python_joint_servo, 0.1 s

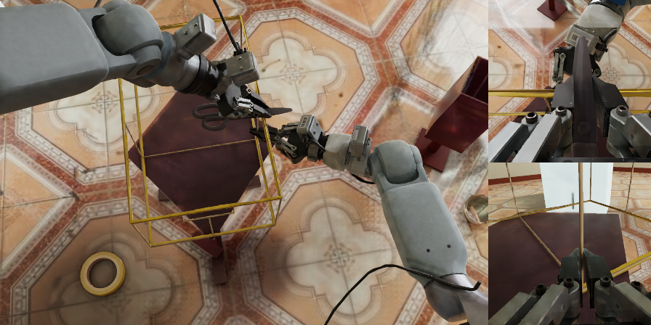R joints -28 70 -9 54 28 10 -60, 574 46 319, 21 96 -18, 98 -21 1, 5. L joints 122 58 -65 -89 -97 9 35, 542 23 465, 13 -67 -73, -95 -29 9, 16. Camera 127 4 1186, 39 6 -92, 14 -99 0
right.servo_j([-0.493, 1.220, -0.150, 0.950, 0.485, 0.179, -1.053])
right.gripper.move(0.005)
left.servo_j([2.125, 1.011, -1.136, -1.555, -1.686, 0.150, 0.604])
left.gripper.move(0.016)

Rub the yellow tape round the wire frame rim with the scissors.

right.servo_j([-0.494, 1.218, -0.156, 0.945, 0.478, 0.172, -1.050])
right.gripper.move(0.000)
left.servo_j([2.120, 1.003, -1.141, -1.591, -1.666, 0.157, 0.601])
left.gripper.move(0.000)
